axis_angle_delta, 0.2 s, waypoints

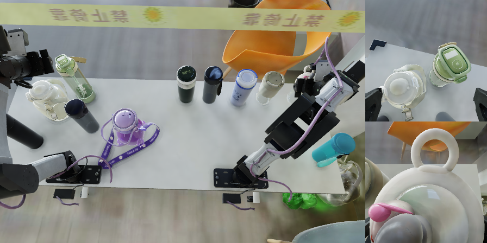R 322 -556 182, 62 -2 -78, -1 -100 2, 86. L 289 382 328, 67 16 -72, 24 -97 0, 90. Camera -177 -99 926, 42 1 -91, 3 -100 0

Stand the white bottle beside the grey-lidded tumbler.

right position: 3.1 0.2 -0.2; rotation: 0.12 -0.03 0.99 14.4; gripper: 4.6
